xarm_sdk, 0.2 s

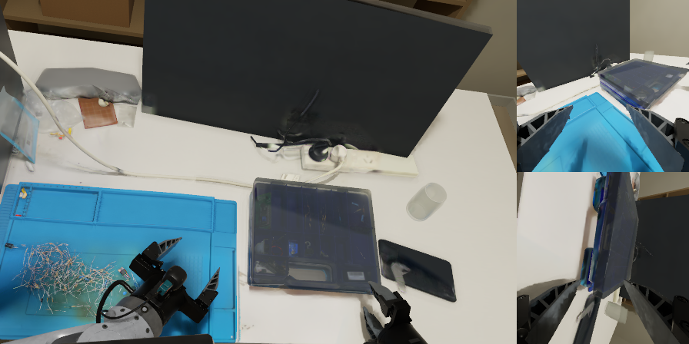R 249 -415 72, 88 13 -46, 45 9 89, 64. L 324 -94 109, 74 -57 -35, -64 -76 -12, 82. Camera 1 -6 893, 52 -23 -82, -12 -97 20
right.set_servo_cartesian([248.8, -415.3, 72.0, 117.1, 1.4, 98.8])
right.set_gripper_position(658)
left.set_servo_cartesian([324.1, -94.1, 109.4, -161.7, -68.3, -57.4])
left.set_gripper_position(844)

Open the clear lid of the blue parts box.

right.set_servo_cartesian([254.1, -415.1, 72.1, 117.0, 1.3, 98.7])
left.set_servo_cartesian([323.9, -94.1, 109.3, -161.5, -68.3, -57.5])
left.set_gripper_position(850)
